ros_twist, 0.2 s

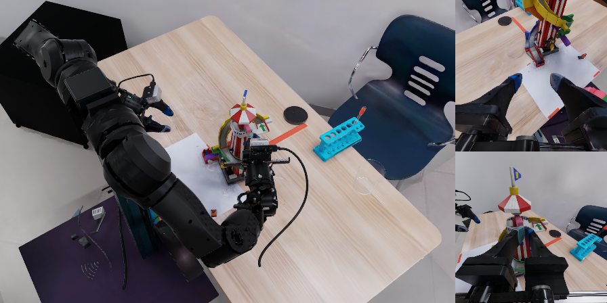R 332 -74 227, 50 87 0, 87 -50 -1, 0. L 202 147 147, 66 -51 -55, -61 -79 0, 51. Camera -98 -572 1094, 33 47 -82, 83 -56 1

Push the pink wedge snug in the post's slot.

right_twist: {linear: {x: -0.006, y: 0.003, z: 0.004}, angular: {x: 0.00, y: 0.00, z: 0.00}}
right_gripper: {position: 0.000}
left_twist: {linear: {x: 0.000, y: 0.000, z: 0.000}, angular: {x: 0.00, y: 0.00, z: 0.00}}
left_gripper: {position: 0.052}
